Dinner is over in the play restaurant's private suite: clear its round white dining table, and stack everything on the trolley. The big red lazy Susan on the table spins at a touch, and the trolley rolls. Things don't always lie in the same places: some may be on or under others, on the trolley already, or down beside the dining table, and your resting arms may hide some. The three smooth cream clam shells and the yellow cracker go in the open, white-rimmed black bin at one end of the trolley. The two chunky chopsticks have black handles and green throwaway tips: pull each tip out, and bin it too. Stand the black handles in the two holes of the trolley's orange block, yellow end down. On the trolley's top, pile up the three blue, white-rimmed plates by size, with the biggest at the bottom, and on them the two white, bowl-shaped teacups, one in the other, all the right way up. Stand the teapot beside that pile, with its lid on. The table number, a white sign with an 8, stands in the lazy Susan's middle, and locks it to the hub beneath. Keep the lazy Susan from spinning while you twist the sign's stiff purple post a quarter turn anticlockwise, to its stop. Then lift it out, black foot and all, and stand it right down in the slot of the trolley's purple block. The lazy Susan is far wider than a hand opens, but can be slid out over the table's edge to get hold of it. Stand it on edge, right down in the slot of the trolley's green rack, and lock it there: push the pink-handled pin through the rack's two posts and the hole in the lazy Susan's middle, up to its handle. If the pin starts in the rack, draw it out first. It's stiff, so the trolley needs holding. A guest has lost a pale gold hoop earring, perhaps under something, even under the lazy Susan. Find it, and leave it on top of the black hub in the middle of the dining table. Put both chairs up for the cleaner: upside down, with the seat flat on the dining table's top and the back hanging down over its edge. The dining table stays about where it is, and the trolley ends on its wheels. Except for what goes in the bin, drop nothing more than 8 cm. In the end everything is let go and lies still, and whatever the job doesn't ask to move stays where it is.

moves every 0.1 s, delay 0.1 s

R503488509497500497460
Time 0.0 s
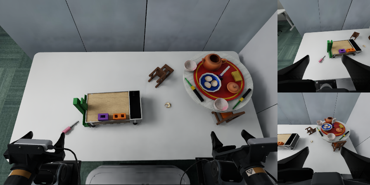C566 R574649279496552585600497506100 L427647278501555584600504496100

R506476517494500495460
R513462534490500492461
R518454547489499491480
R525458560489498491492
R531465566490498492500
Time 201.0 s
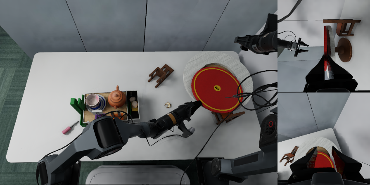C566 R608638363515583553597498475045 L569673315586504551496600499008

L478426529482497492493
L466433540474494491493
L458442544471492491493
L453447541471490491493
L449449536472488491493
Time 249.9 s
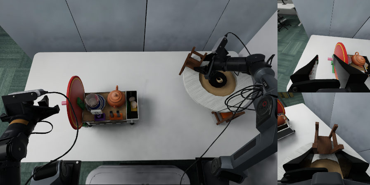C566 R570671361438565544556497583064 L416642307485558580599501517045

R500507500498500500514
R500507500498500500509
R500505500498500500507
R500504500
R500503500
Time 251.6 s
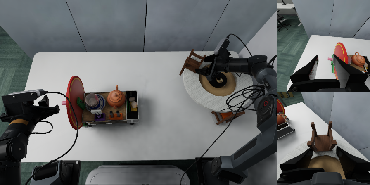C566 R573672360439566543556498583072 L416642307485558580599502517045

R502487486501495496500
R499488486502493493500
R498488486502493492500
R497486486502492491500
R496485486503492490500
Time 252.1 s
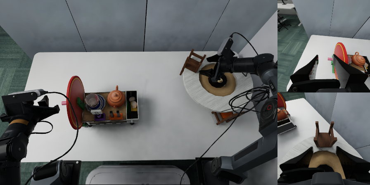C566 R575669356442570541552492585072 L416642307485558580599502517045

R497483483503491488500
R498481481504491485500
R501483474502489481500
R503486468501488478500
R508500454496486474460
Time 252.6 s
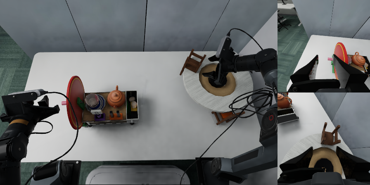C566 R575663350452579539538479590072 L416642307485558580599502517045

R512512443491485471460
R518521435488484469463
R523523433486485468482
R530520435487485467493
R534516438488486467500
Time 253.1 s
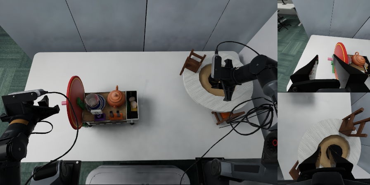C566 R582668328482596521508480598021 L416642307485558580599502517045

R539510442490486466500
R543506446491486466500
R541501455493487469500
R538497462494488472500
R531495472496491477500
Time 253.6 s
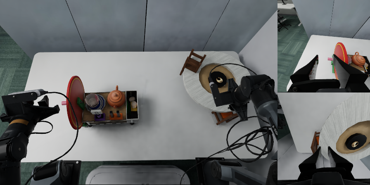C566 R597671307522597511482493598021 L416642307485558580599502517045

R526495478497493481500
R516497485498496488500
R509499490498498494500
R504500493498499497500
R502500494
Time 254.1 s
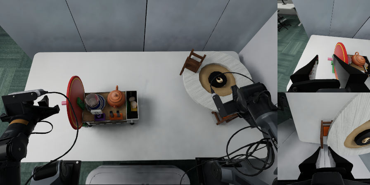C566 R604669302539591511474499596021 L416642307485558580599502517045

R502500494
R502500494
R502500495
R501500497
hold
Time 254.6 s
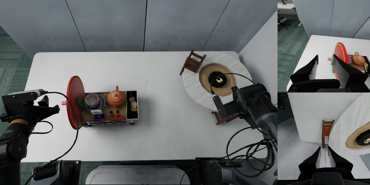C566 R605669301540591510473501596021 L416642307485558580599502517045

hold
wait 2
R505507499
R510514499
R509514501
R507511504
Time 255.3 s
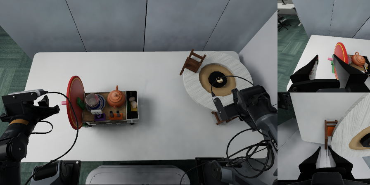C566 R606671299541591508474503597021 L416642307485558580599502517045

R506513506
R507518506
R507518506
R507516506
R505512505
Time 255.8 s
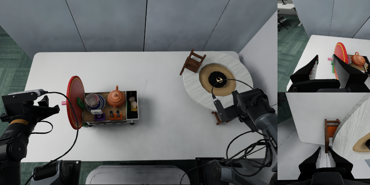C566 R609676299541591509474502596021 L416642307485558580599502517045

R504509505
R502507504
R501505503
R501504503
R501503503
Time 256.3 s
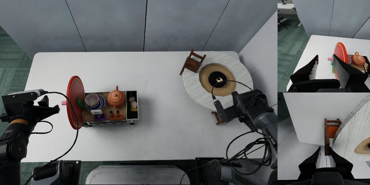C566 R610678300541591509473502596021 L416642307485558580599502517045

R501503503
R500502502
R500501502500501500479
R500501501500501500479
R500500501500501500492
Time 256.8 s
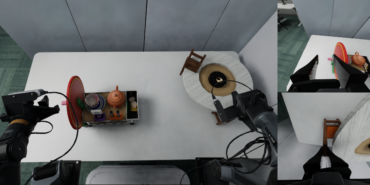C566 R610679300540591510473502596009 L416642307485558580599502517045

R500500500500500500492
R500500500500500500492
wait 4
R505496494
R510492487
R517491479
R520492474
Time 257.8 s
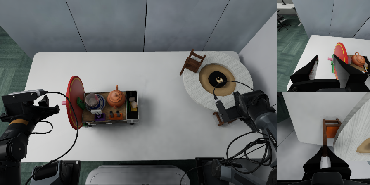C566 R612678299541591509474502597009 L416642307485558580599502517045

R518494474
R515495477
R509488487
R504480494
R500474499
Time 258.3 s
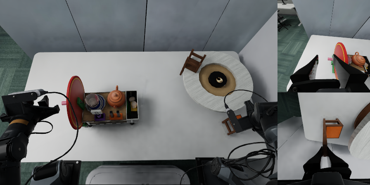C566 R619676289541591508474504597009 L416642307485558580599502517045

R499470501
R501469501502501499492
R502470502502501498492
R507470503503502496492
R511470503504502494492
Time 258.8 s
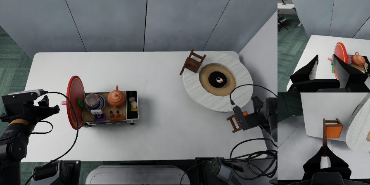C566 R621667290542590508475503597009 L416642307485558580599502517045

R518467505505503491492
R523463505506504489492
R528457506507505486492
R532454506507507484492
R533442507509505480492
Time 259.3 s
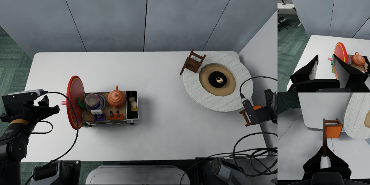C566 R628655293553584512479500598009 L416642307485558580599502517045

R533432508510503476492
R517423509511492474492
R500417509511483472492
R485426521519482478492
R479436534527483484492
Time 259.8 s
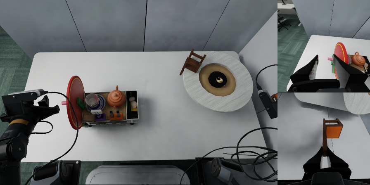C566 R636631297575561525471496596009 L416642307485558580599502517045

R475454547535487496492
R472465556540489504492
R467472557541490511492
R462477557540489515492
R456482555536487519492
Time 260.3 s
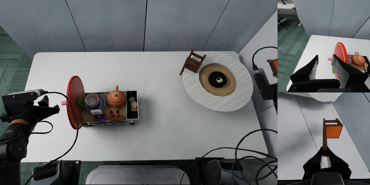C566 R627619317570541559458457580009 L416642307485558580599502517045

R452484552534485521492
R447486548531484524492
R443486544529483526492
R438488539526482529492
R436489535523480531492
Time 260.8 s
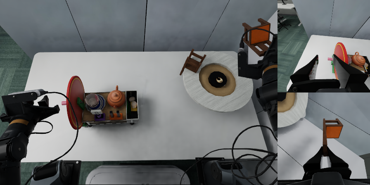C566 R608617338547529584466418547009 L416642307485558580599502517045

R433491529519479532492
R430491524516479533492
R428493518513478535492
R427494514510478536492
R426496507506478536492
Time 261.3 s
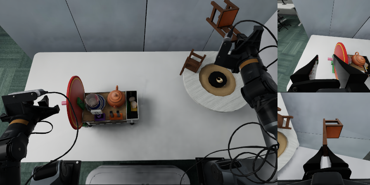C566 R581617350512522597498403522009 L416642307485558580599502517045

R425497502503477536492
R426498496499477535492 L511496509499504495535
R427499492496477536492 L522492518497508489535
R429500486492477536492 L539485530495513482521
R430500482490477536492 L552481538494516478500
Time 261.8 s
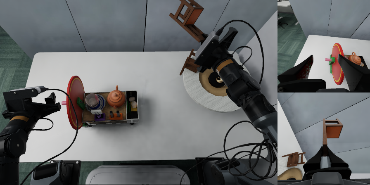C566 R552619351475520595535410527009 L420641310493560580599496512078

R432501476486476534492 L562480540493518475500
R433503472484476531492 L566480540492518474500
R437506467480477530492 L569481537491518474500
R440508464479477527492 L572481535491519474500
R460525466477478525492 L574483531491519475500
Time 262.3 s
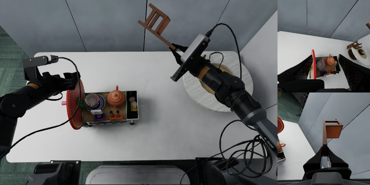C566 R526622342441521578556440558009 L445634327532564570593463491079

R478541468476479523492 L575486529491520475500
R509550473480486526492 L577489526491519475500
R533548479484495531492 L577492524491519475500
R537533484489506530492 L578496522491518475500
R531519487492513526492 L578498520491517475500
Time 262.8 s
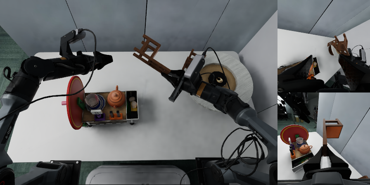C566 R525644330421521558555484582009 L475631339567555549571433477079

R519508489494514519492 L577499518491516475500
R514505491495513514492 L576500517491514475500
R508497495499509509492 L566500513492512478500
R503489498503505505492 L557501510493509481500
R501484499506502503492 L543500506495507485500
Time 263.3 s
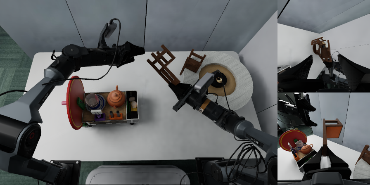C566 R532653326428516568569507572009 L504634348588536530543412478079

R500484500506501503492 L533499504496505488500
R500485500506500502492 L520496502498504492500
R500485499505500502492 L511495500499503495500
R500487499505500502492 L505494499500503497500
R500490500503500502492 L503494498501502497500
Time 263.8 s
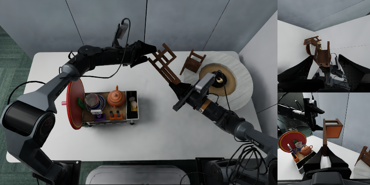C566 R532651326429513569570506571009 L514636350593528525533407481079

R499494500 L503496497500502497500
R499498500 L503496497500502498500
L502497498
L502499498
hold
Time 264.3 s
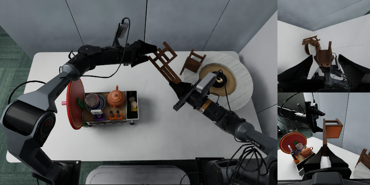C566 R532649325428510569570505571009 L515635349594526524531407481079

hold
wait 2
L506504502500499499500
L513509504499499498500
L514508505
L510506506
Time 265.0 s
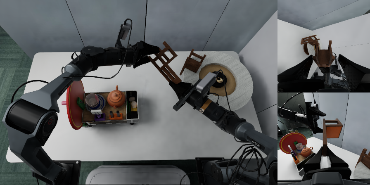C566 R532649325428510569570505571009 L518636349594524522529406482079

L511504507
L514503509
L514504508
L512504508
L508503507
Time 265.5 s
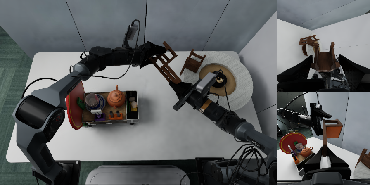C566 R532649325428510569570505571009 L523638350595524522528406481079

L505501506
L502501505
L500501504
L499501504
L499501504
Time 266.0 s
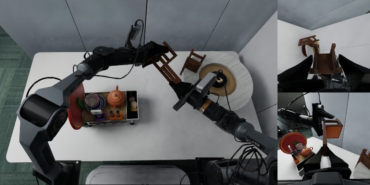C566 R532649325428510569570505571009 L525639351594524522528406481079

L499501503
L499501503
L499500502500499500460
L500500501500499500460
L500500500500499500460
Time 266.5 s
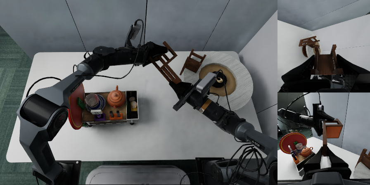C566 R532649325428510569570505571009 L525639352594524524529406482063

L500500500500499500460
L500500500500500500460
L500500500500500500460
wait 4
R500500500500500500514
R500500500500500500514
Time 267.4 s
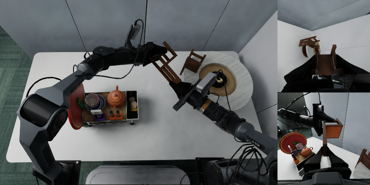C566 R532649326428510569570505571010 L525639352594524524529406482060

R500500500500500500511
hold
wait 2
R510500491 L504504486502504506490
R519500483 L509509474504507513490
R537499487500508496523 L511513460509510522490
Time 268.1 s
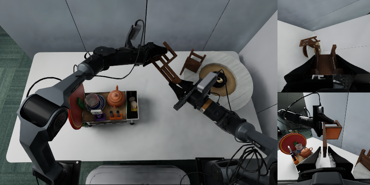C566 R533648325429509570570505571022 L526640351593527523531407481060

R550499495500514493523 L509514453513512528490
R567494515501526490512 L503514456520511531490
R578491531501535489500 L498517459524512534490
R589485535500542490500 L502525470528512534490
R597479533500545491500 L507532480531512534490
